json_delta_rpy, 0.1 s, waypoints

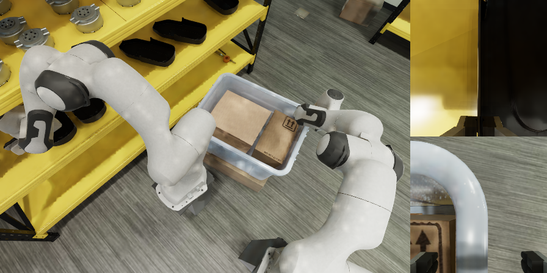R 652 11 289, 0 -1 -100, 21 -98 1, 78. L -328 825 451, 1 12 -99, 100 -3 1, 4. Camera -146 26 1377, 31 29 -91, 68 -73 0

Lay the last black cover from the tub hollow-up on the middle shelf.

{"right": {"position": {"x": -0.8, "y": 3.9, "z": -1.0}, "rotation": {"roll": 0.4, "pitch": -0.3, "yaw": 0.0}, "grip": 0.30}, "left": {"position": {"x": 2.3, "y": -0.4, "z": 0.9}, "rotation": {"roll": 0.1, "pitch": 0.1, "yaw": -0.1}, "grip": 0.67}}
